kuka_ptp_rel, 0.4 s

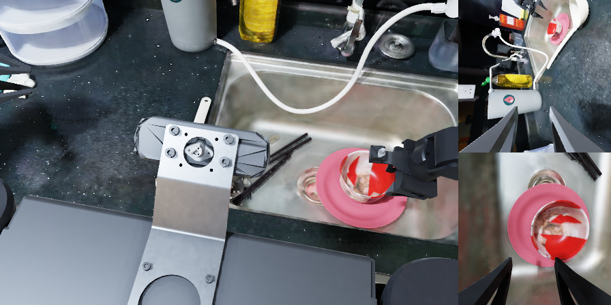R joints -69 60 98 -90 -36 43 27, 392 -297 -51, 13 27 -95, 99 1 14, 48. L joints 68 -98 -85 109 -10 -6 51, 310 356 196, 40 -85 -35, -35 21 -91, 35. Camera -49 -48 660, 53 11 -84, 20 -98 0

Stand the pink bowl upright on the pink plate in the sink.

R: PTP_REL {A1 -6.94, A2 2.66, A3 -1.28, A4 -2.50, A5 -7.86, A6 5.83, A7 6.60}
R: GRIP(59.9)
L: GRIP(35.6)
